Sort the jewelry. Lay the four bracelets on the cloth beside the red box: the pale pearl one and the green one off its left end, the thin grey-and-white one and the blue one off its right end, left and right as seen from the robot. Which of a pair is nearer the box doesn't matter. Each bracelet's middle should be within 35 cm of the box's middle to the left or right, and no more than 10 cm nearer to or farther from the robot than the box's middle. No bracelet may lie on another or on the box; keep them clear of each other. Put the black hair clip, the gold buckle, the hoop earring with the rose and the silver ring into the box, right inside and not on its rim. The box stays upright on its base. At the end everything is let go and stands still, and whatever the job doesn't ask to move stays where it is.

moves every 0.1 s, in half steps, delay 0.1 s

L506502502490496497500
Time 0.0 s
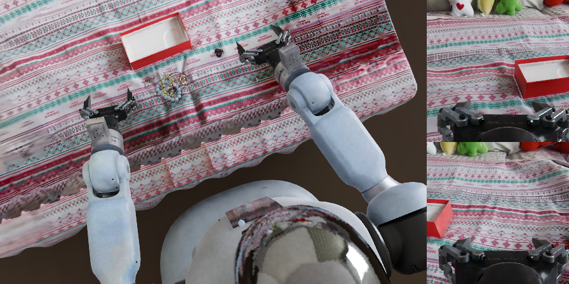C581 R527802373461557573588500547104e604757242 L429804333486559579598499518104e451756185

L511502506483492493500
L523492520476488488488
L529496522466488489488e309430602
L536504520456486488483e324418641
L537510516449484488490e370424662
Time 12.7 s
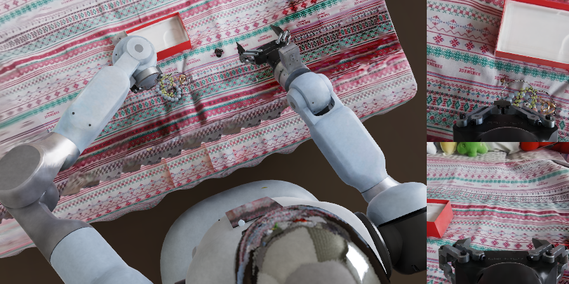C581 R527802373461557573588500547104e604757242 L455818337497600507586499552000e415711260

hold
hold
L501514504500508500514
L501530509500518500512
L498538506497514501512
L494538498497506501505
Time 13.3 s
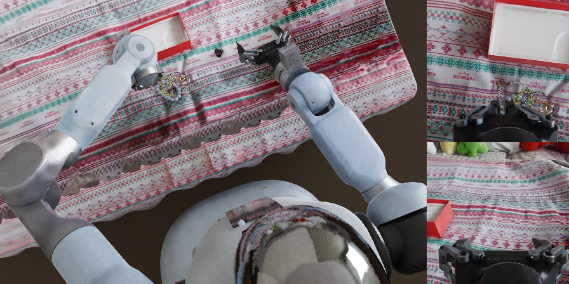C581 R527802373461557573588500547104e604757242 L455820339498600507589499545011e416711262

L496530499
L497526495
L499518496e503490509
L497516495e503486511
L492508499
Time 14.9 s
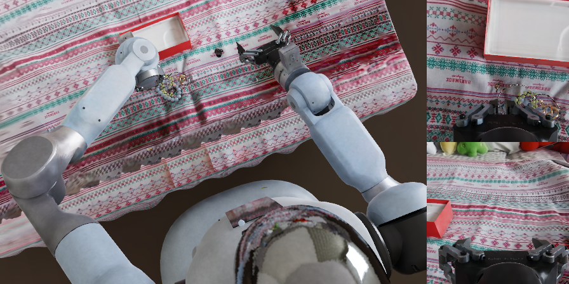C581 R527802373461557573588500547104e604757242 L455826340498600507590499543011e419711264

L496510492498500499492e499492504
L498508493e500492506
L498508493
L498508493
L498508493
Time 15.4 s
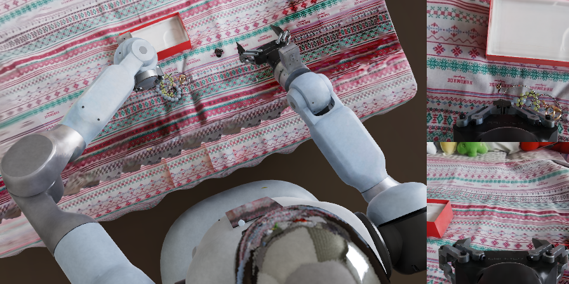C581 R527802373461557573588500547104e604757242 L455826340499600507590498543002e418710265

L498508493
L498508493
L498508493
L498508493
L498508493
L501500496
L503494499
L502484501
L503474503
L501464503
L501456503
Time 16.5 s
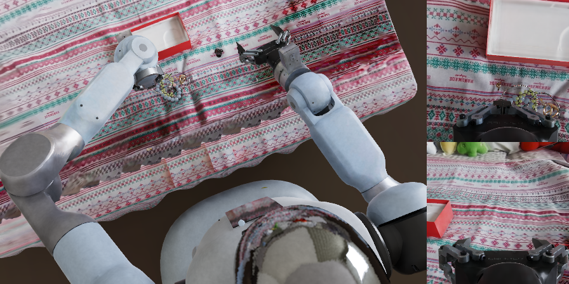C581 R527802373461557573588500547104e604757242 L455823339498600506590499543002e418708265

L501460503
L503468503
L502484501
L501494503
hold
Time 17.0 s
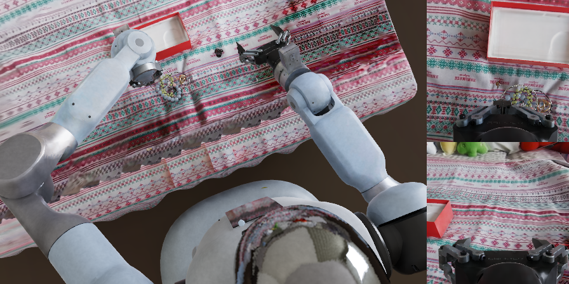C581 R527802373461557573588500547104e604757242 L455816340498600506590499543002e415705264

hold
L478494497
L454488493
R502504488490502497493 L419482491
R503506478482504492493e508496521 L401478489
R502500469472506489483e592448614 L385478497
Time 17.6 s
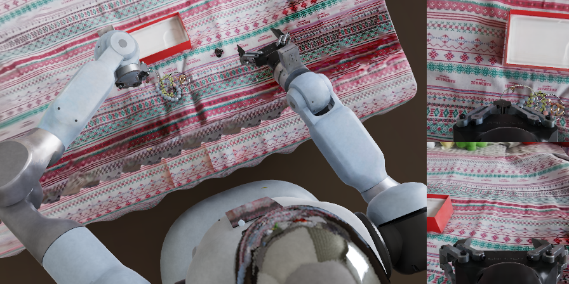C581 R528804371464561570589500546101e605756245 L444814338499600506590499543002e411702261

R500502460463504484486 L383482504
R507512446455504477478e611384704 L388494529
R513516435450504473484e564388691 L392504547
R522520425447506470478e531398665 L411520547500498506498
R525520424448506471485e501416639 L410532538500500513498
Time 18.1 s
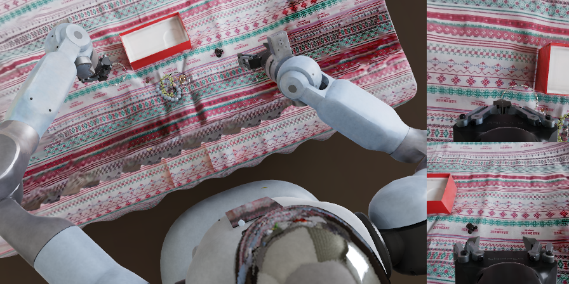C581 R527806361474583549591505540073e620741275 L423813344502600507590495543002e410691263

R519516435450506473478e479432617 L439540514499500510498
R514512456457506476484 L466536500498500508498
R509510478464506480480 L489526496
R504514480468506483487 L499516496
R508510494477506486487 L497506497500500500516
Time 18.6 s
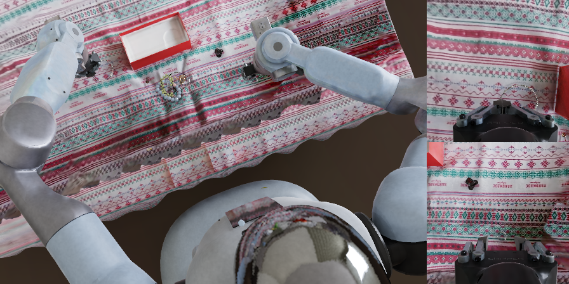C581 R529810345493599511594503533043e615727300 L414820347498600507590499544002e420687274

R507508498484504491493e478464543 L499506497500500500516
R506506502493502496500e491474527 L497506495500500500513
R504502508 L497504495
R503502503 L497502497
L499502497
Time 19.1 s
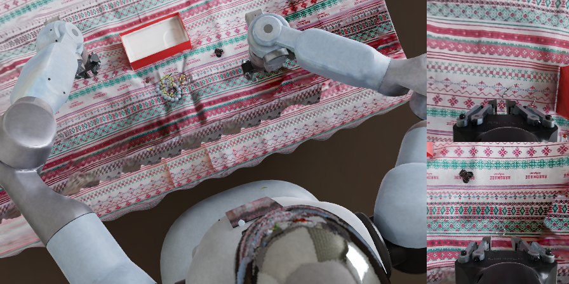C581 R530812344499600501595501531034e611721307 L414820347498600507590499544016e419687274

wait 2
R500518500500500500491 L501482498
R500534500500500500491 L501464498
R502542494498500499494e492490512 L501432504500500500508
R502540494e492482518 L503412505500500500508
R505528504 L501412504500502500509
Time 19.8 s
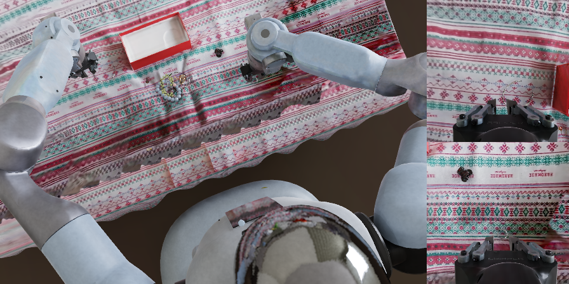C581 R530818344498600501595502531026e610721308 L414812346498600506590499544021e417681273

R503524503 L497422501500502500505
R499516497e493480517 L497444497499502502505e496448492
R502514492e495472522 L498458499e491468489
R500500500 L500500500
R500500500500500500500 L500500500
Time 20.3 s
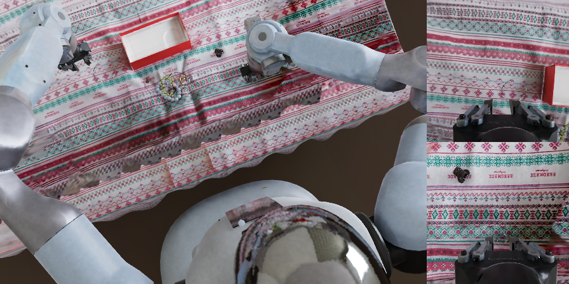C581 R529821345498600501595502530026e609718311 L413798347497600507590500543029e417666273

L496500494
R499502496 L498494499
R499504496 L502496501
R499506496
R499508496
R500500500
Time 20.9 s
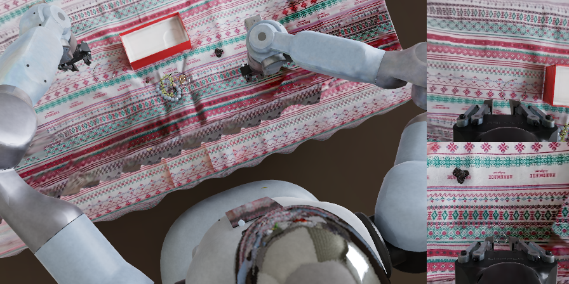C581 R530821345498600502595502530025e609716312 L413799346497600507590500543029e418666273

hold
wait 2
R501504498499500504500
R503506497498500506500
R505508497498500506500
R506508496498500506500e510474509
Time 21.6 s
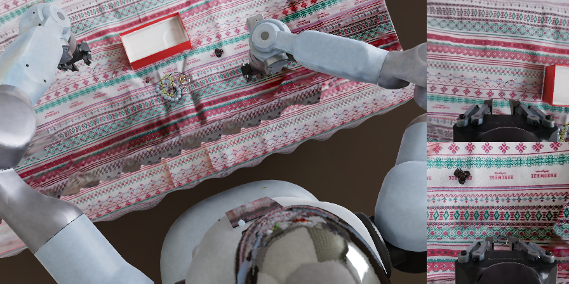C581 R529821346495600501595505530025e610716312 L413798346497600507590499543029e418666273

R506510494499500504475e505468516
R508510494498500499475
R504508493499500497484
R501508490498498499491
R499508489498498499491
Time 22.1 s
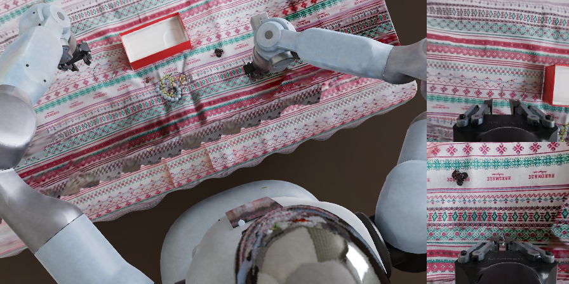C581 R530822346492600501595507529010e611712313 L413798346498600507590499543029e418666273

R499508489498500499491
R501508490
R501508490
R501508490
R501508490
R500502494500500500514
R501496498500500500511
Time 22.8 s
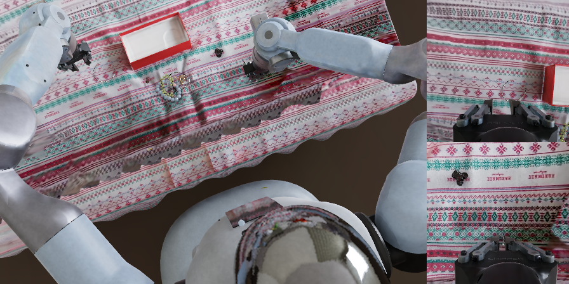C581 R530822346492600501595507529011e611711314 L413798346498600507590499543029e418666273

R501496492500498494520
R498494487500496485513e468480528
R490496491501496490509e470476528
R494500498
R501500504
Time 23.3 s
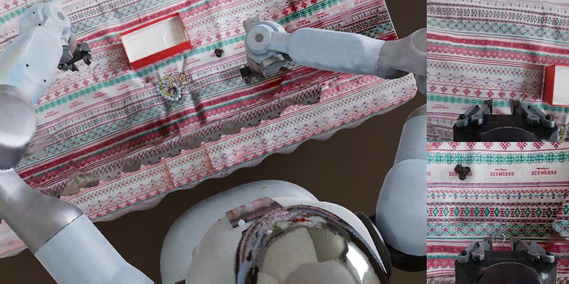C581 R530821344499600501595501531031e607709317 L413798346498600507590499543029e418666273

hold
hold
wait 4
R497502495
R494504492
R495506490
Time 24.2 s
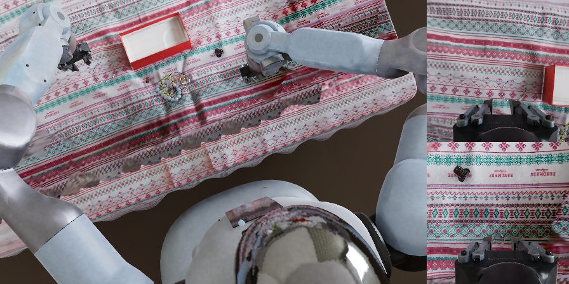C581 R529821345499600501595501531031e607708317 L413798346498600507590499543029e418666273

R499506491e493486510
R502508494e492480512
R500500500
hold
R501498498
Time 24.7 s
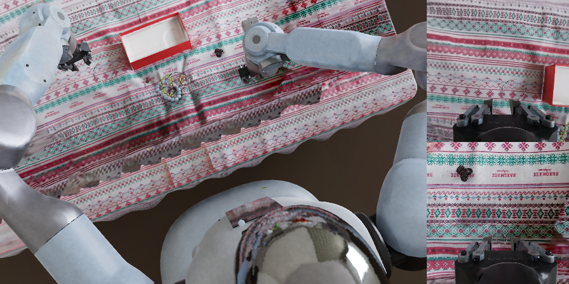C581 R529821344499600501595501531031e606706319 L413798346498600507590499543029e418666273

R501498498
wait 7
R503502497
R504504495
R504506493
R504508493
R502508492e496484507
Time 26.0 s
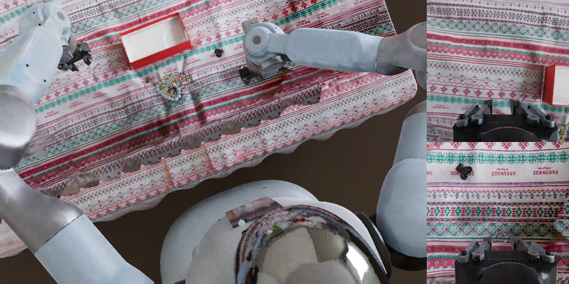C581 R529821344499600501595501531031e606705319 L413798346498600507590499543029e418666273

R504508493e494480511
R504508493
R504508493
R504508493
R504508493
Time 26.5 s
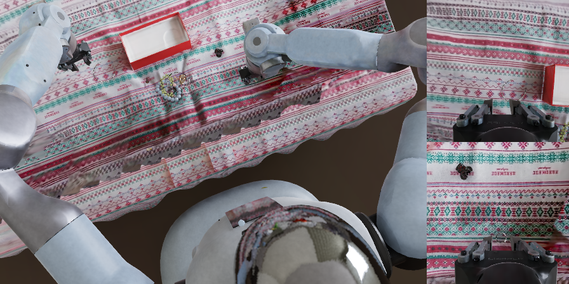C581 R529821344498600502595501531031e605703320 L413798346498600507590499543029e418666273

R504508493
R504508493
R504508493
R504508493
R504500495
R503490499
R503490499498514499500
R499494504499528502500
R497500501499538504500
R501502498497544503500
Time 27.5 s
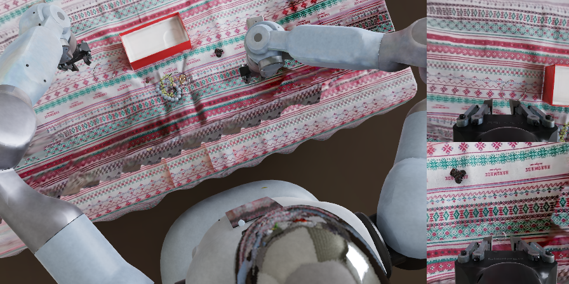C581 R529820343498600501598502518031e606703320 L413798346498600507590499543029e418666273

R501500498496548501500
R499500502496548501500
R499502502497548501500e514540475
R501502503497548501500e518548470
R501504496495548503500
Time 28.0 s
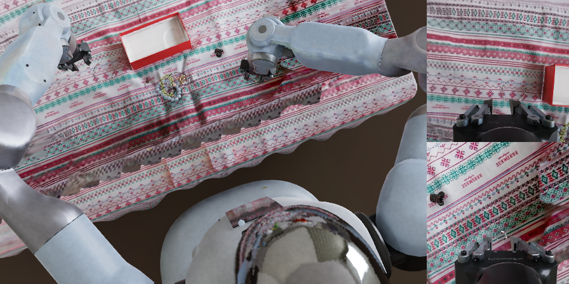C581 R529819343497600499597503475031e608708316 L413798346498600507590499543029e418666273

R500502500497548503500
R502502501497548503500e514540471
R500502500497548503500e514550464
R499502496495548503500
R497500497495548503500
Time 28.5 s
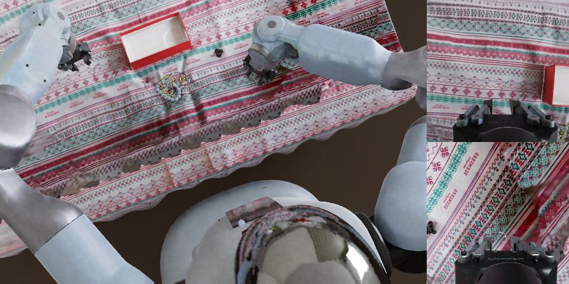C581 R529820343494600498577503436031e611717310 L413798346498600507590499543029e418666273

R496500499497548503496e505544466
R498502499497546503500e503554457
R496504492495540503500
R499502497497532501500
R496500499499520502500e496532473
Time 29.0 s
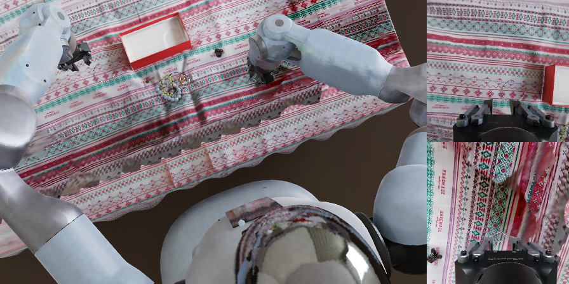C581 R529819343492600497546501411028e612726303 L413798346498600507590499543029e418666273

R498500499499512502500e495536471
R496502494497508501500
hold
hold
hold
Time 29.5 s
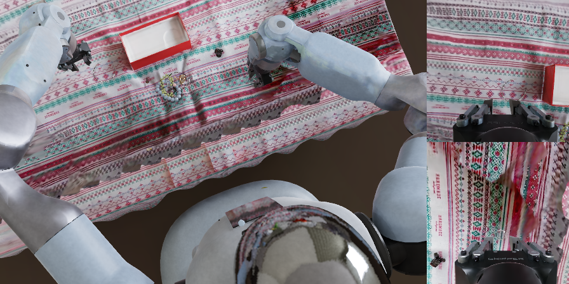C581 R528819342491600497539501408028e611730299 L413798346498600507590499543029e418666273

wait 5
R502504501
R502510501
R501510503
R499508502e494518486
R500508500e495520482
R500508494
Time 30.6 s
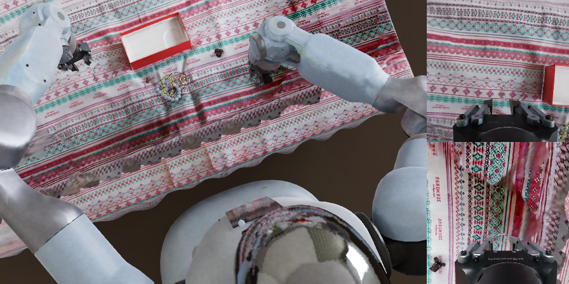C581 R529821343491600498539502408028e611732298 L413798346498600507590499543029e418666273

R502508492
R503510490
R503510490
R502510492
R502510492
R503510490
R503510490
R502510492
R502510492
R503510490
R501510490496498494500
R501510490492498491500
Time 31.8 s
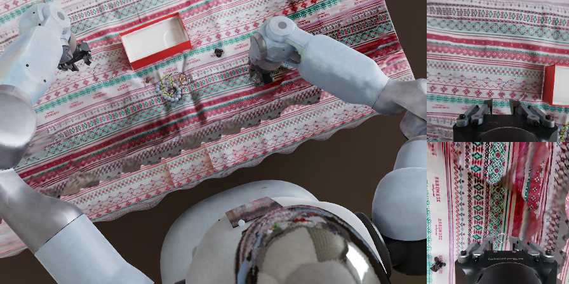C581 R529821343491600498539501408028e610733297 L413798346498600507590499543029e418666273

R501510490492498491500
R501510490492500491500
R501510490496500494500
R501508490
R501508490
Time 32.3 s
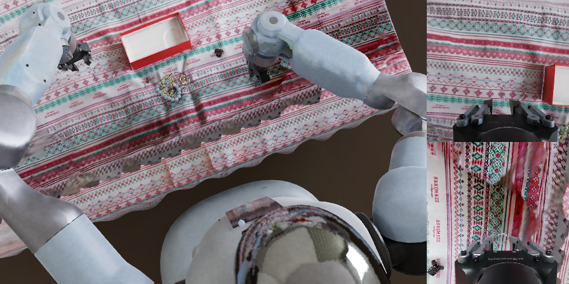C581 R529821343496600494538496408028e606733300 L413798346498600507590499543029e418666273

R501508490
R501508490
R501508490
R501508490
R501508490
R499510489497498497500
R499510489495498496500
R501510490495498496473
R501510490496498499473
R500510494500498500482
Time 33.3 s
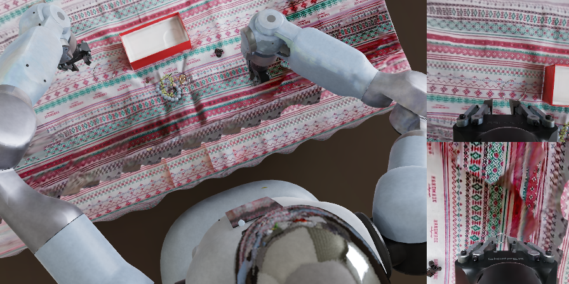C581 R529821343498600492538493408017e605733301 L413798346498600507590499543029e418666273

R500508494500498500485
R500508494500500500485
R500508494500500500485
R500508494
R500510494
R500510494
R500508494
R500492494500498500506
R500476494
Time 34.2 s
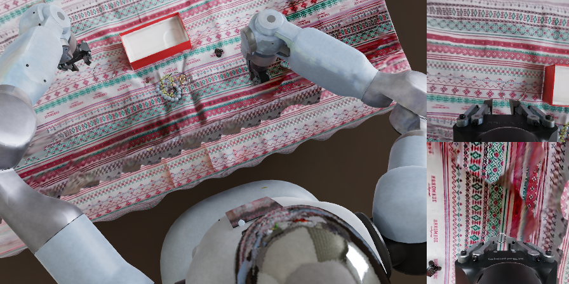C581 R529821342498600492538493408016e605732301 L413798346498600507590499543029e418666273

R499442497504486501500
R494416504508478502500
R460422525511472504500
R430440541511468506500
R413468550509470505500e435474551
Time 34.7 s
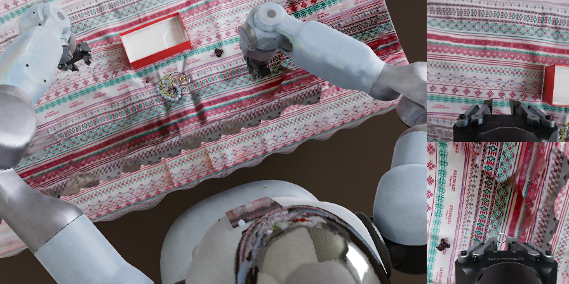C581 R525807344497600496553498415016e605727305 L413798346498600507590499543029e418666273

R414488558510474503500e423476549
R411500560510474501500
R411500560510476501500
R411500562510476501500
R413500562508476502500
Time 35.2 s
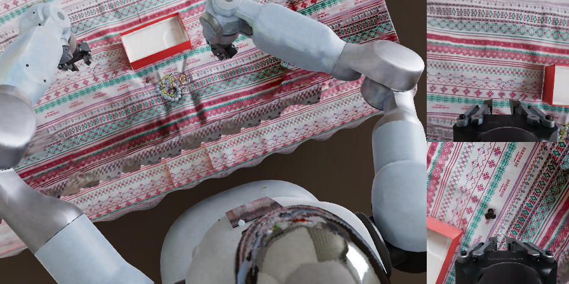C581 R501805357494600503572506431016e585724315 L413798346498600507590499543029e418666273

R413500562508476502500
R416500565510478501500
R415502563510478501500
R415504563508478502500
R442526551508478501500
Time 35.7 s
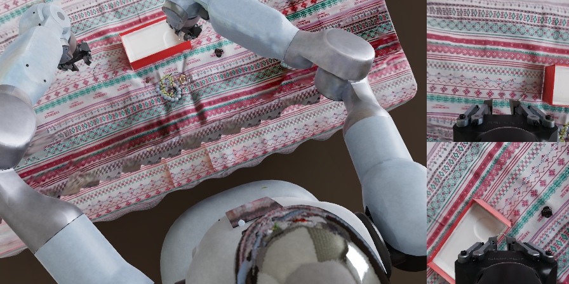C581 R477805371489599508586513450016e561719318 L413798346498600507590499543029e418666273

R469546538508480501500
R494554519504488499500
R503542509
R505526504
R504514501
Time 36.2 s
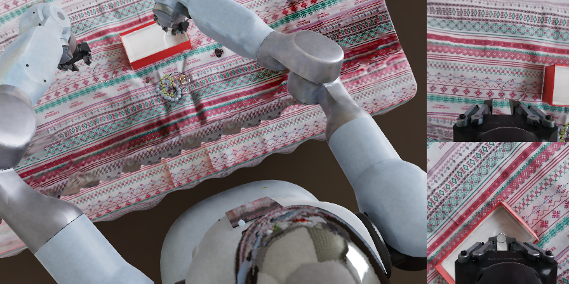C581 R470814378487599511591516461016e548717316 L413798346498600507590499543029e418666273

R499504502502498501514
R500504500502498501513
R500502500500498500510
hold
hold
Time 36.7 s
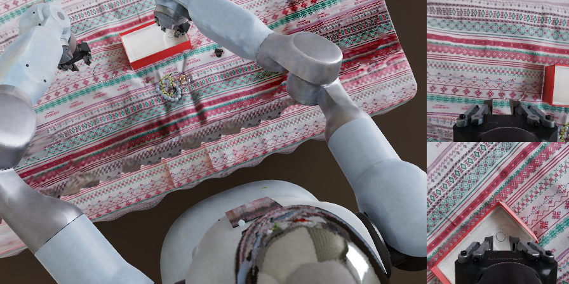C581 R470815377487599511591516461028e548717316 L413798346498600507590499543029e418666273

R497498501
hold
R503474499
R508448496
R545444483499496496500
R578452466498490493500
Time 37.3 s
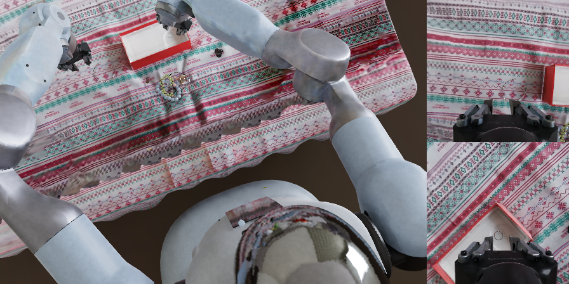C581 R473809377489599511591515462028e554717318 L413798346498600507590499543029e418666273

R603478453496488492505
R608494445496488492505
R594512448496488492506
R577522458496488492500
R550528468497492495500e542494499
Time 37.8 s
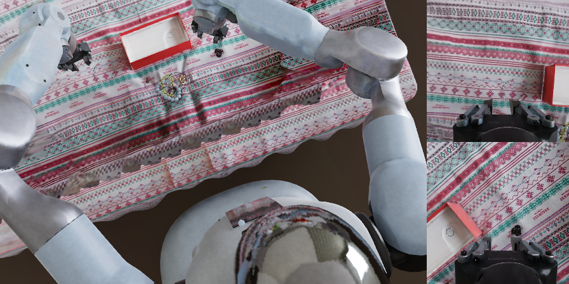C581 R499806368495600508595507469034e579718319 L413798346498600507590499543029e418666273

R536528480497494495500e525492502
R517514493
R504504499
hold
hold
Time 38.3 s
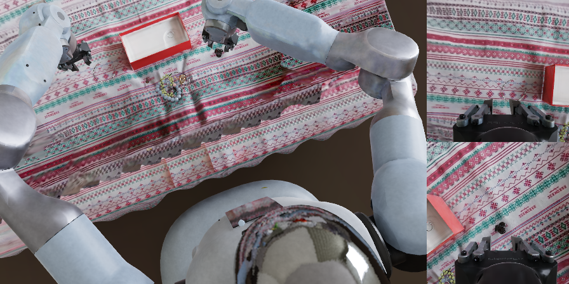C581 R504810364497600507596504473035e584718319 L413798346498600507590499543029e418666273

R503520505500502500500
R503540509
R506550506498504499500
R505548504
R505540504
R504536501
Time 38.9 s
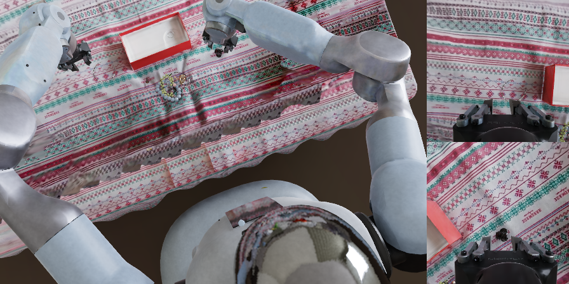C581 R504819366497600507596505471035e581720318 L413798346498600507590499543029e418666273

R504524499
R503514497
R501508498501500498466
R501506498501500498466
R501504496500500500475
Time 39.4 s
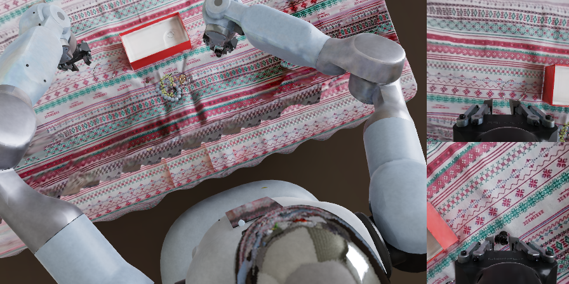C581 R505822367497600507596504471024e580722318 L413798346498600507590499543029e418666273

R503504497500500500479
R503504499500500500479
R503504499500500500479
R503504499
R503504499
R503504499
R501504498
R501488498
R503472499
R500440500501500503490
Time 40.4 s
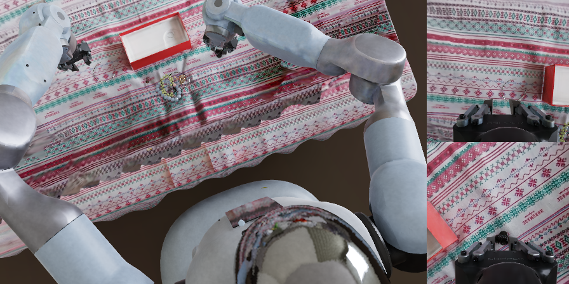C581 R505822366498600507596504471022e580721318 L413798346498600507590499543029e418666273

R492414506504500506490
R461412510505500510490
R432422514505498510490
R408452519505498510490
R396476523504500508490
